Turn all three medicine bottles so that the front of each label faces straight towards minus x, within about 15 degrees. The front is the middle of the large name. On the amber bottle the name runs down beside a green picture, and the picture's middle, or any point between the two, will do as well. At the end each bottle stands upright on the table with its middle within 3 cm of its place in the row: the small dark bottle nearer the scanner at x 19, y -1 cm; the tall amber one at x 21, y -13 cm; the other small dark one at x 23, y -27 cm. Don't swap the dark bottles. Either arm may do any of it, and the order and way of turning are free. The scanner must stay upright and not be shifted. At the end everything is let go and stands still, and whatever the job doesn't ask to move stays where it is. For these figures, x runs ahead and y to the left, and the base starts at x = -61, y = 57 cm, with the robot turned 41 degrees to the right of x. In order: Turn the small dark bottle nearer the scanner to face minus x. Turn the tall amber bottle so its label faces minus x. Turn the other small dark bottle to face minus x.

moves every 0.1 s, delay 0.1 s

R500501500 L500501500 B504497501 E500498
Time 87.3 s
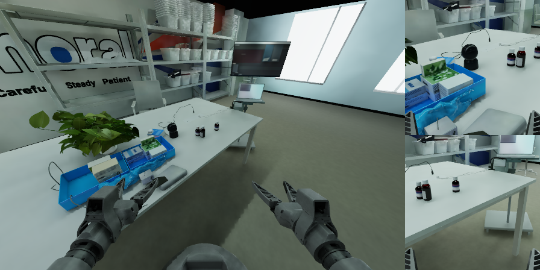C534 R568611328497534594600500503120e551562166 L439607329498533594600502502119e440560163 E500533

B509495507
B513492510
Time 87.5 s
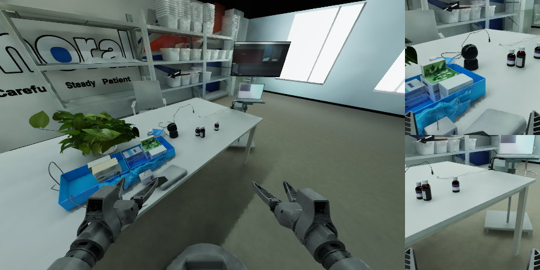C534 R568611328497534594600500503120e551562166 L439607329498533594600502502119e441560163 E500533

B516490512
B518489513
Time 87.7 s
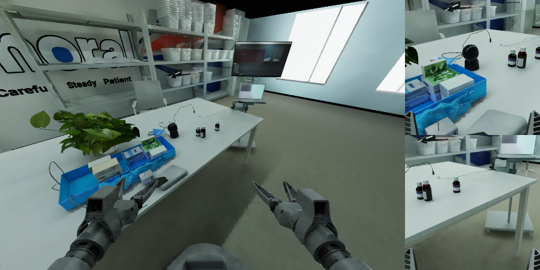C534 R568611328497534594600500503120e551562166 L439607329498533594600502502119e440560163 E500533

B519488513
B519488513
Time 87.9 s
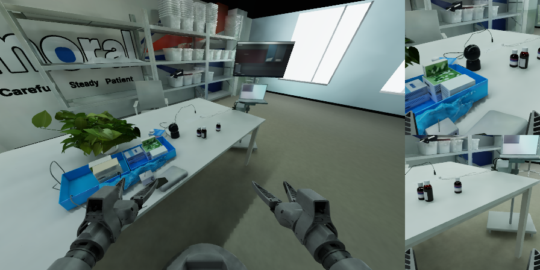C534 R568611328497534594600500503120e551562166 L439607329498533594600502502119e440560163 E500533

B519488513
B519488513
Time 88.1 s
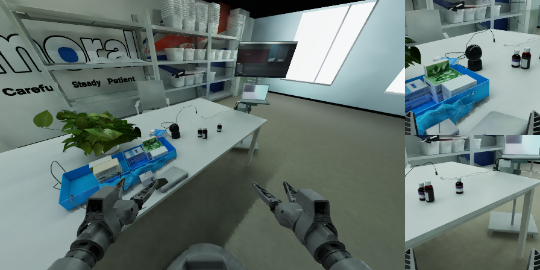C534 R568611328497534594600500503120e551562166 L439607329498533594600502502119e440560163 E500533

B519488513
B519488513
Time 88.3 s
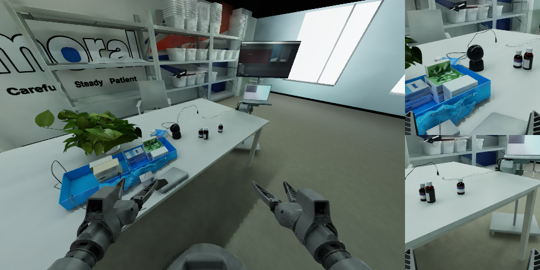C534 R568611328497534594600500503120e551562166 L439607329498533594600502502119e440560163 E500533

B519488513
B519488513
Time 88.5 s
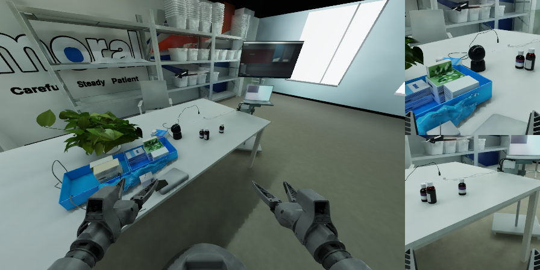C534 R568611328497534594600500503120e551562166 L439607329498533594600502502119e440560163 E500533

B519488513
B518488513
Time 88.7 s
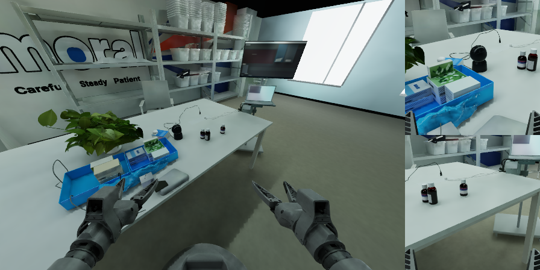C534 R568611328497534594600500503120e551562166 L439607329498533594600502502119e440560163 E500533

B518488513
B518488513
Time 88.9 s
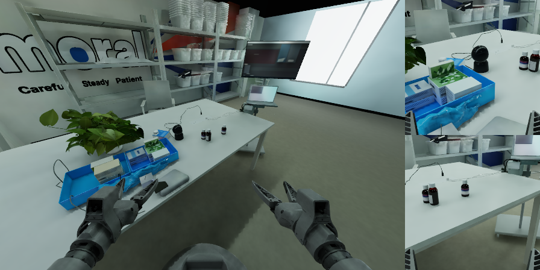C534 R568611328497534594600500503120e551562166 L439607329498533594600502502119e440560163 E500533

B519488513
B519488513
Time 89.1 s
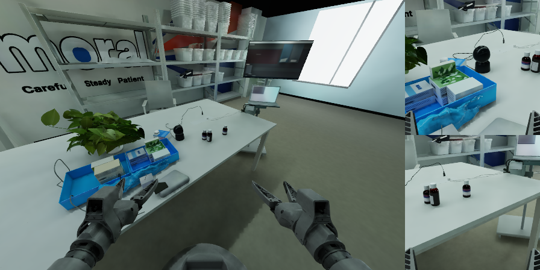C534 R568611328497534594600500503120e551562166 L439607329498533594600502502119e440560163 E500533

B519488513
B519488513
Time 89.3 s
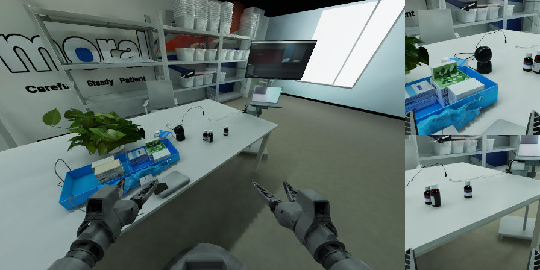C534 R568611328497534594600500503120e551562166 L439607329498533594600502502119e440560163 E500533

B519488512
B519488512
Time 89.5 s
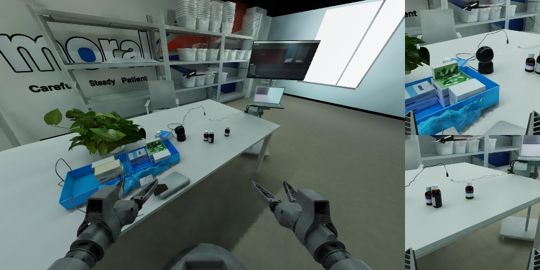C534 R568611328497534594600500503120e551562166 L439607329498533594600502502119e440560163 E500533

B519488513
B518488513
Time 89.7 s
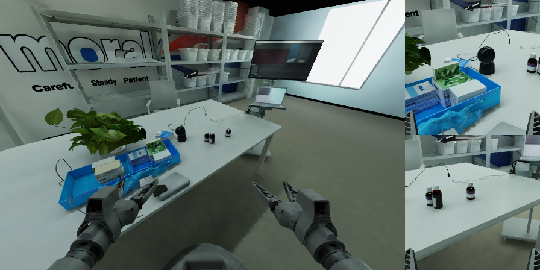C534 R568611328497534594600500503120e551562166 L439607329498533594600502502119e440560163 E500533

B518488513
B518488513
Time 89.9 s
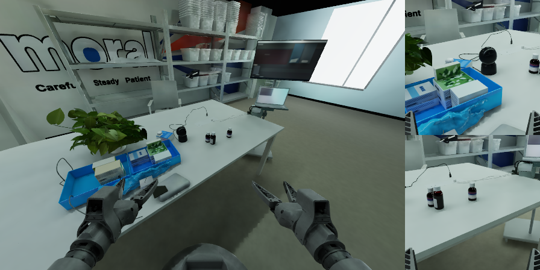C534 R568611328497534594600500503120e551562166 L439607329498533594600502502119e440560163 E500533

B518488513
B519488513
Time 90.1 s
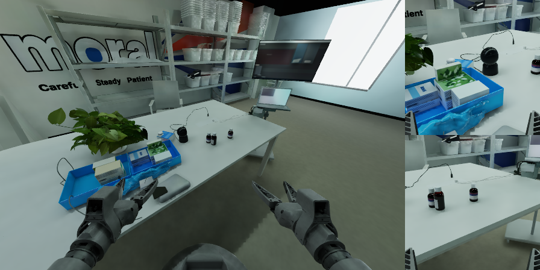C534 R568611328497534594600500503120e551562166 L439607329498533594600502502119e440560163 E500533

B519488513
B519488513
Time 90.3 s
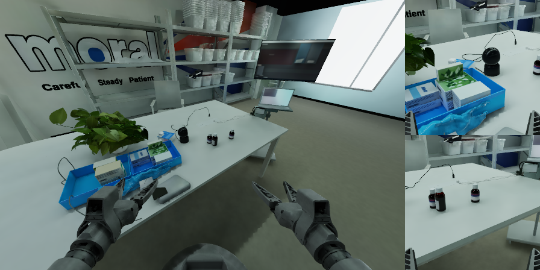C534 R568611328497534594600500503120e551562166 L439607329498533594600502502119e440560163 E500533

B519488513
B519488513
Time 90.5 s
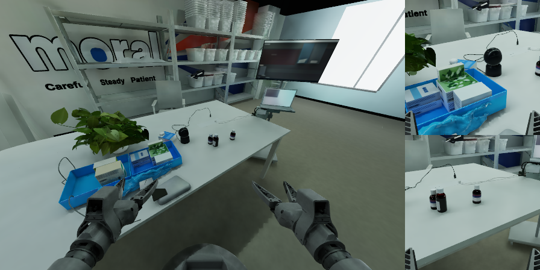C534 R568611328497534594600500503120e551562166 L439607329498533594600502502119e440560163 E500533

B518488513
B518488513
